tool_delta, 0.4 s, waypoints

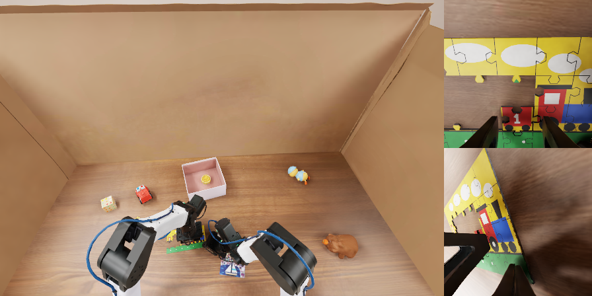R -81 895 301, -69 68 23, 64 73 -24, 1. L -139 891 322, -1 100 -2, 99 1 16, 34. Camera 909, -1 72 70, 100 1 0

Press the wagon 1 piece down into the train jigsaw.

R501504501498500501502 L503503492498503500501
